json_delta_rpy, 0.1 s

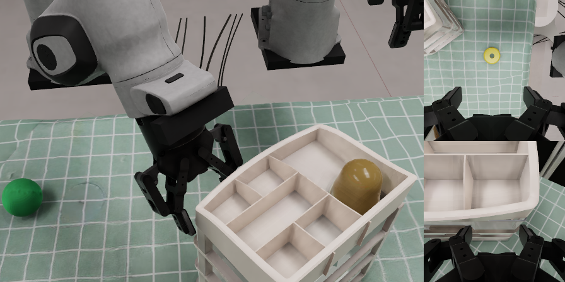R 498 -15 155, 48 31 -82, 54 -84 0, 66. L 321 248 300, -5 3 -100, -100 3 5, 85. Camera 843 -58 689, -65 8 -75, 13 99 0

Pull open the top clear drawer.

{"right": {"position": {"x": -10.3, "y": -6.6, "z": 0.0}, "grip": 0.60}}
